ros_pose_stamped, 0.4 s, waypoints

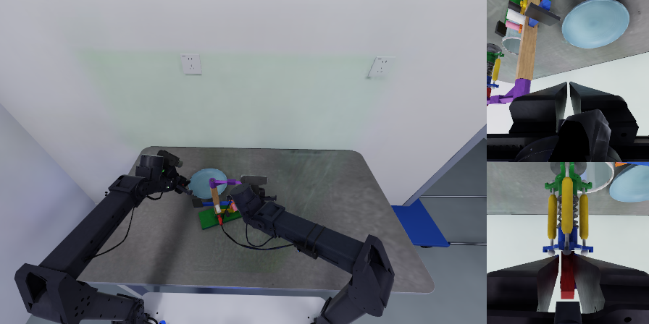R 384 -60 238, 88 0 -48, 0 100 0, 14. L 399 180 260, 62 -41 -67, 55 84 0, 0. Camera -75 -39 849, 70 1 -71, 2 -100 0
right_pose: {position: {x: 0.3840, y: -0.0596, z: 0.2377}, orientation: {x: 0.000, y: 0.861, z: -0.001, w: 0.509}}
right_gripper: {position: 0.0136}
left_pose: {position: {x: 0.3990, y: 0.1797, z: 0.2603}, orientation: {x: 0.261, y: 0.875, z: -0.116, w: 0.390}}
left_gripper: {position: 0.0000}

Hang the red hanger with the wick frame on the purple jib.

right_pose: {position: {x: 0.3845, y: -0.0474, z: 0.2376}, orientation: {x: 0.004, y: 0.858, z: -0.002, w: 0.513}}
right_gripper: {position: 0.0000}
left_pose: {position: {x: 0.3988, y: 0.1790, z: 0.2607}, orientation: {x: 0.262, y: 0.876, z: -0.117, w: 0.388}}
